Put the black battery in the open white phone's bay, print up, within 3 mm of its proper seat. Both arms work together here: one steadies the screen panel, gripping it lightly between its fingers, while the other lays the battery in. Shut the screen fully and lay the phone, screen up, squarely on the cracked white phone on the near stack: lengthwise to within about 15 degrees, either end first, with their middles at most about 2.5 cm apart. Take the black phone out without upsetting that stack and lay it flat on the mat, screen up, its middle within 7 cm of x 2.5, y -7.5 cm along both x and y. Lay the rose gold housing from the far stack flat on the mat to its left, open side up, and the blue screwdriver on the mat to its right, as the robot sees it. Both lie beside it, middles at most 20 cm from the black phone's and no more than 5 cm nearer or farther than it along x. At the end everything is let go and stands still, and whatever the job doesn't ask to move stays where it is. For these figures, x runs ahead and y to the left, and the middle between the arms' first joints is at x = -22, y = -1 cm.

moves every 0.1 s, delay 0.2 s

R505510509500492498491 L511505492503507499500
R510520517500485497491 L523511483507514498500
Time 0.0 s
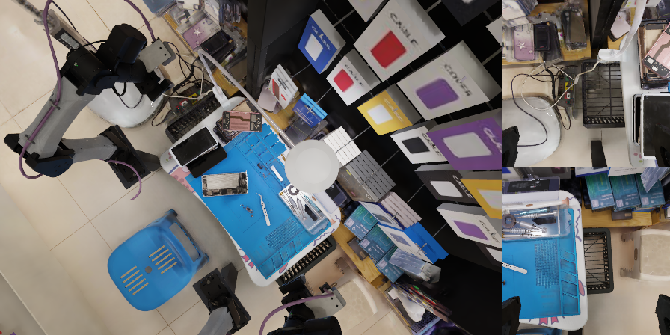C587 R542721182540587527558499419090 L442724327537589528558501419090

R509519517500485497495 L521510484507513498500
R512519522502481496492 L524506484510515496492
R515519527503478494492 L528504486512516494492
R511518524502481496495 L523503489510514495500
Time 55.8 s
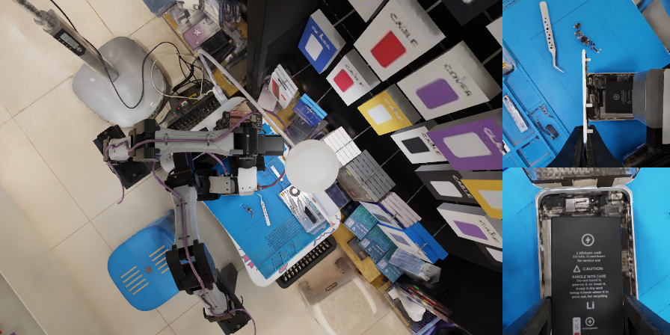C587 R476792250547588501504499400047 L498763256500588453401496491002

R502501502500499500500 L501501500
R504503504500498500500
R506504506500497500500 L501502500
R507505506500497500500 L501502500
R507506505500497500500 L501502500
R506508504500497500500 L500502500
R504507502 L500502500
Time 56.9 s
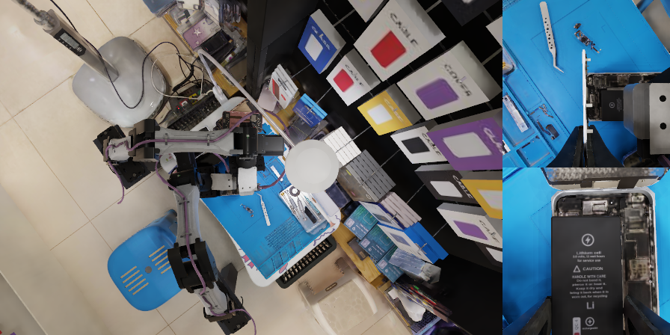C587 R477793253546589504506501400047 L498763256500588453401496491002

R504504496497499499500
R504503496
R503501497
R502501497 L499502500
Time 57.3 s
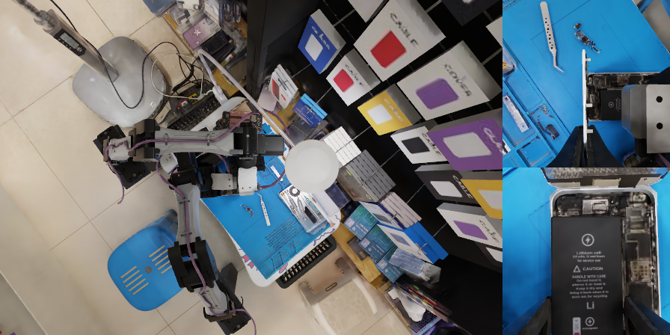C587 R477794253546589503507500400047 L498763256501588453400496491002

R501500498 L499502500
R501500498
R501500498
hold
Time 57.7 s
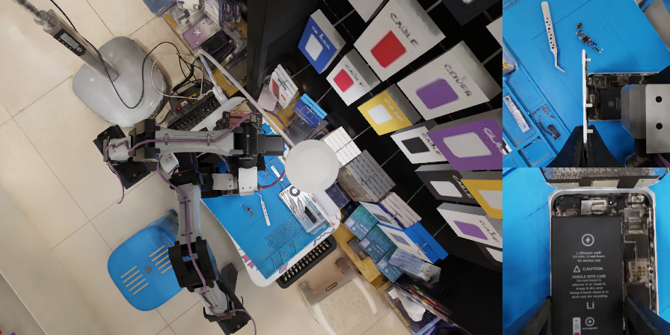C587 R478794253546589503508499400047 L498763256501588453400496491002

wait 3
R502499500
R503498500
R503498501
R502498501
R501498501
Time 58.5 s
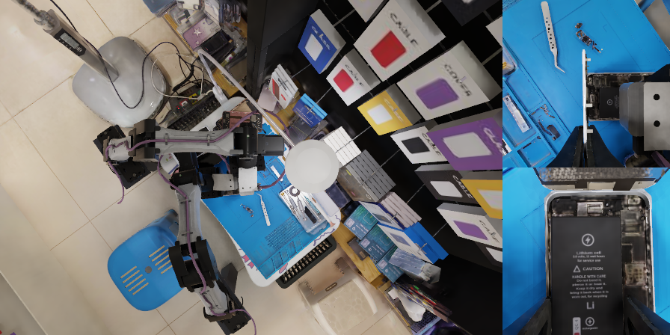C587 R478795252546589502507498400047 L498763256501588453400496491002

R500498501
R500498501
hold
R500498501
R500498501
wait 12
R499499502
R499499502
R499499502
R499499502501500500514
R499499502
R499499502501500500496
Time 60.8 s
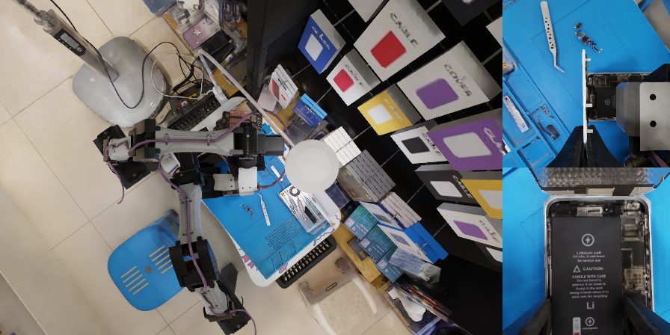C587 R479795252547589502507498400049 L498763256501588453400496491002

R499499501501500501490
R499499501501500501494
R499499501
hold
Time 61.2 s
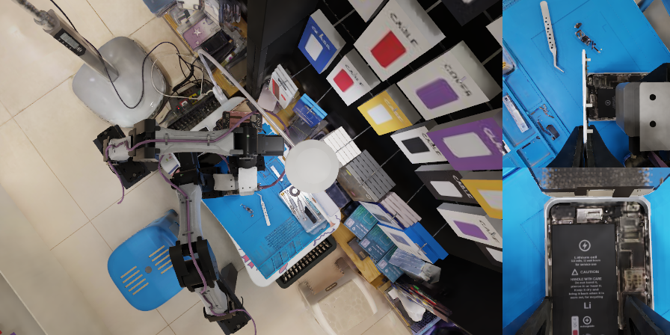C587 R479795252547588502508498400049 L498763256501588453401496491002

hold
R499499501501500501505
R499499501500500501505
hold
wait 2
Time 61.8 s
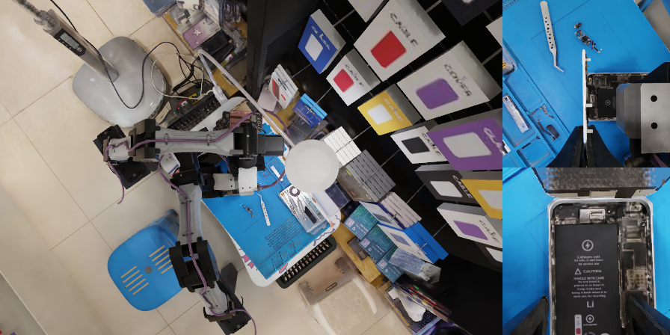C587 R479794253547588503508499400053 L498763256501588453401496491002

hold
R499490499
R499479499
R499480500
R500484500
R500493497
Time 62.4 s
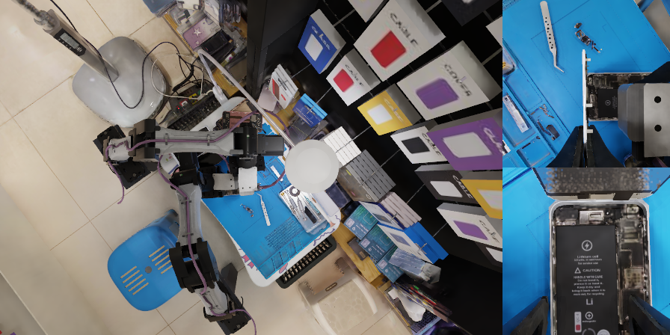C587 R479792253546589503508499400053 L498763256501588453401496491002

R500499496
R500501497
R500500498
hold
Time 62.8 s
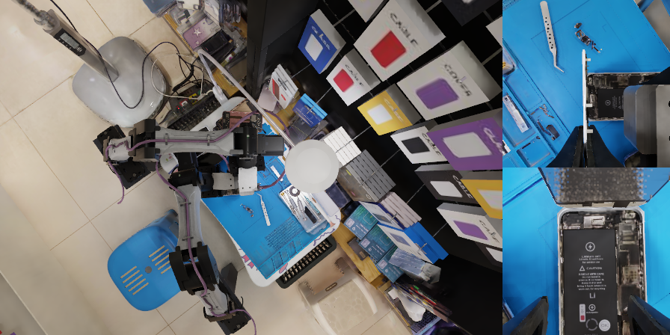C587 R479789253546589503508500400053 L498763256501588453401496491002

hold
hold
hold
hold
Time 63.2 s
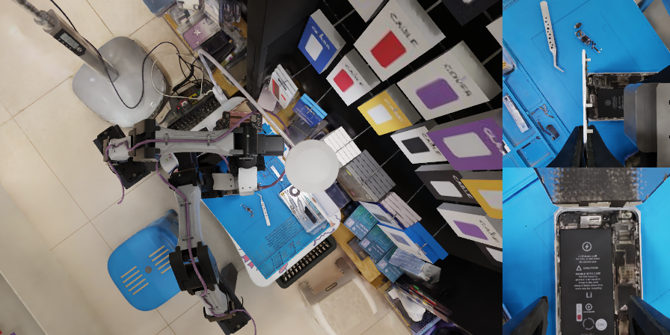C587 R479789253546589502508499400053 L498763256501588453401496491002

hold
R498498485499496500500
R497494471499493501500
R496491458498490501500
R494490472501492502500
R494491476501490502500
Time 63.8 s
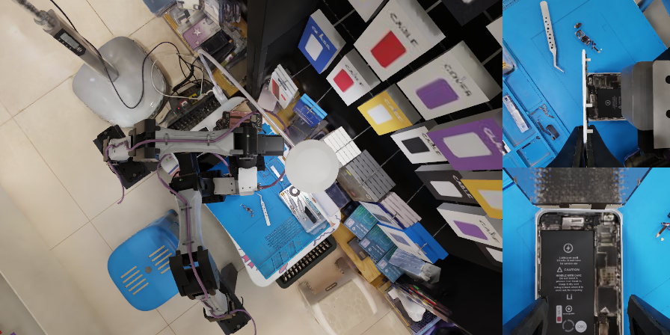C587 R480788246546589501510496401053 L498763256501588453401496491002

R496494472500488503500
R499496466498487503500
R505492467498483503495
R511491471498480504495
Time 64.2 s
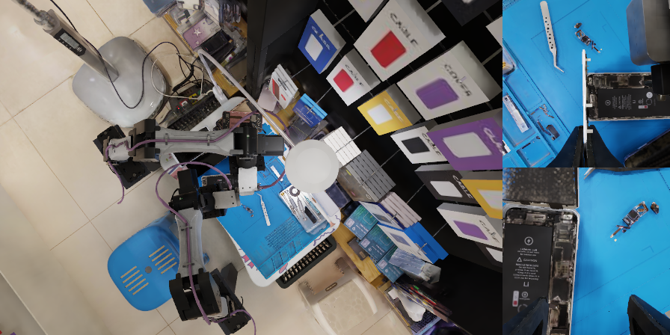C587 R480784236544590504519495402053 L498763256501588453401496491002

R512495476498481503495
R517496476497480504491
R519496476497478504495
R517498479496481503500
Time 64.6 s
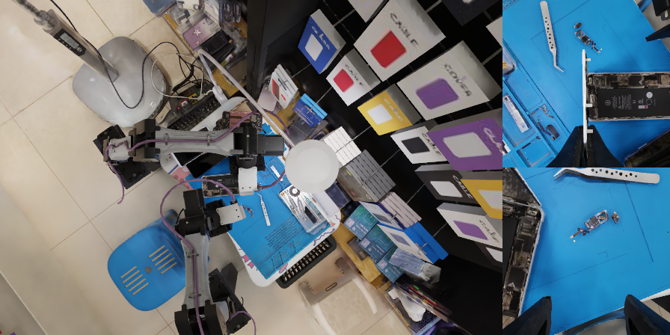C587 R483779225540591509535494406046 L498763256501588453401496491002

R518496479496479503492 L493500499500500493500
R519496479496476504495 L485500499501500486500
R517499479496479504495 L485500499502500485500
R520497480496477504493 L489501500503499481500
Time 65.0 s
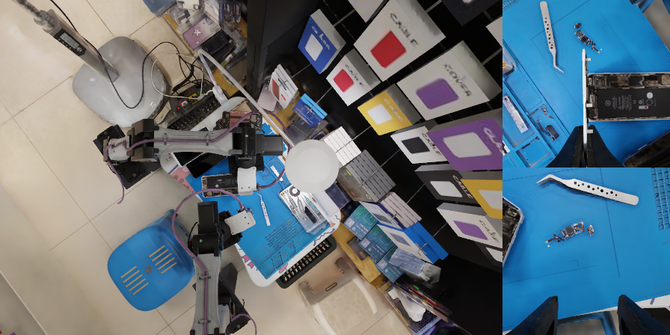C587 R491776218535593512550492414038 L496764256503588453400498491002

R521497482495474504495 L496502499503499476500
R516501484495478503500 L499501500503499479500
R519500485495476504496 L499503500504499477500
R522500486494473505500 L498505500504499475500
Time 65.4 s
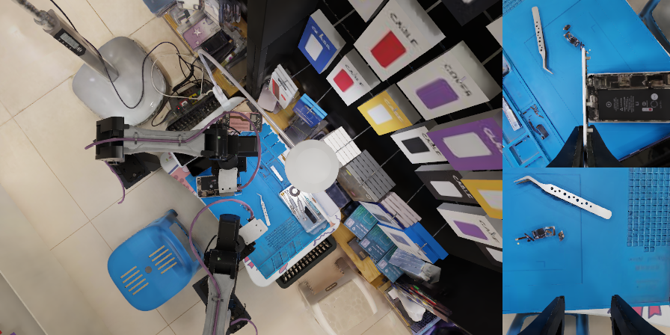C587 R500773210529595514564492423030 L487764255516587453401513491002

R518502489495478504500 L499504501504499479500
R520500493495475504500 L501505501504499478500
R522496497496471505500 L500507501504498476500
R521496500498478504500 L500507502504498480500
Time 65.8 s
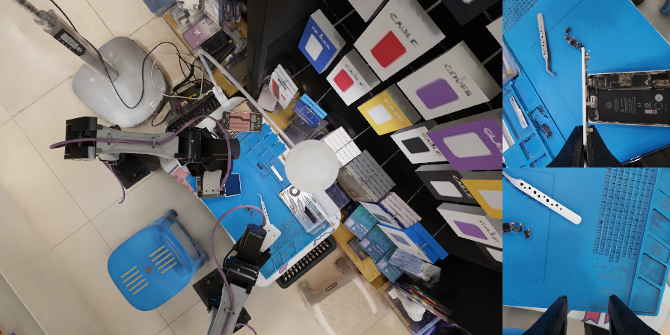C587 R508772204523596513576490436027 L482766254532583454405531492002

R524496501498476504495 L500509502504498479500
R525498500497472505495 L500511502504497477500
R521499501498478505500 L500509502504497480500
R525497501498476504495 L501507503503497487518
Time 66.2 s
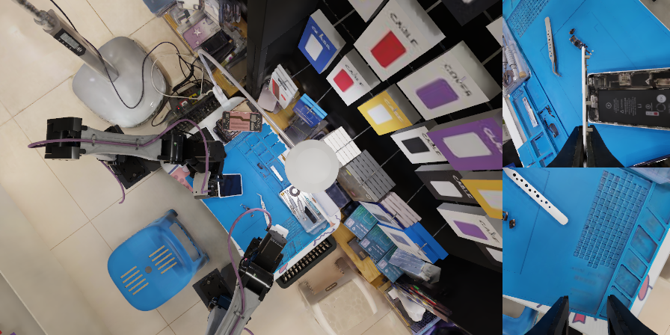C587 R516770202517598513587491452024 L477768254546576455413549493002

R525497500498472506495 L504507503502497494517
R521498501498478505500 L505503503502497495510
R525498500498477505500 L499506500504496500521
R525498499497474506500 L491510498507495505520
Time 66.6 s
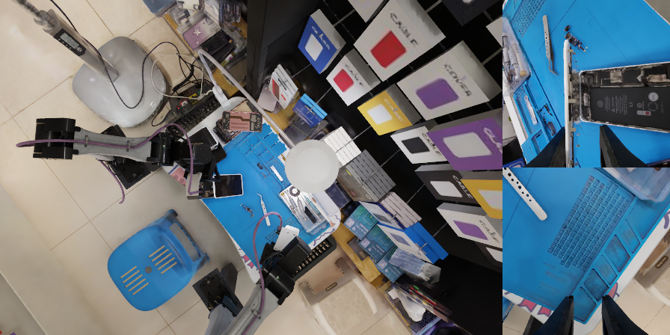C587 R527767199511599512595493469018 L474773254553573457417556494019

R520500500498479506500 L491509499506496504511
R524500497498477506495 L486514501508494508521
R524499496497474507495 L483517502510493511520
R519500499498479507500 L488513502508494508511
